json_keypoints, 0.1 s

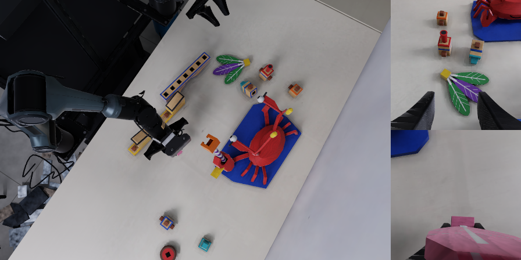R 330 -120 68, 48 -8 -87, -21 -98 -3, 20. L 232 279 204, 77 -7 -63, -10 -99 -1, 43. Camera 453 -195 964, -12 18 -98, 84 55 0
{"right": {"points": [272.0, -110.0, 172.7, 334.0, -100.4, 68.5, 325.5, -139.2, 67.5]}, "left": {"points": [139.8, 288.4, 279.8, 229.0, 248.4, 203.4, 235.3, 310.6, 203.8]}}

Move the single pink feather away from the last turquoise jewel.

{"right": {"points": [266.6, -110.4, 160.2, 327.3, -114.0, 56.2, 322.5, -133.4, 56.0]}, "left": {"points": [139.7, 288.2, 279.5, 228.8, 247.5, 203.2, 235.3, 311.0, 203.6]}}
